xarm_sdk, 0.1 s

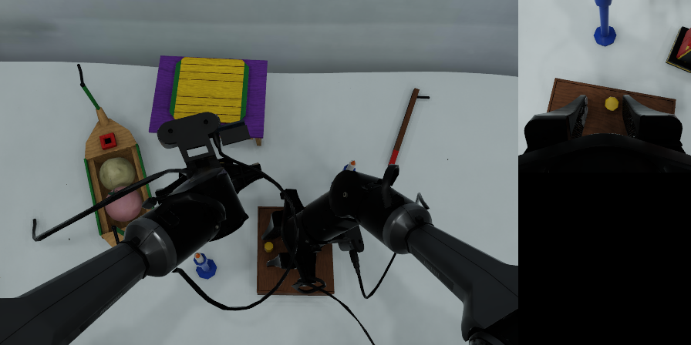R 309 2 68, -13 48 -87, 97 22 -2, 38. L 399 107 152, 47 15 -87, -33 95 -1, 24. Camera 163 18 791, 36 2 -93, 6 -100 0
right.set_servo_cartesian([309.1, 1.5, 68.3, -178.3, -29.9, 102.0])
right.set_gripper_position(320)
left.set_servo_cartesian([398.8, 106.7, 151.5, -179.2, 29.4, -160.6])
left.set_gripper_position(207)

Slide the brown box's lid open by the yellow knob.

right.set_servo_cartesian([311.2, 4.9, 59.7, -179.4, -29.6, 102.8])
right.set_gripper_position(308)
left.set_servo_cartesian([399.0, 106.5, 151.8, -179.1, 29.5, -160.6])
left.set_gripper_position(218)
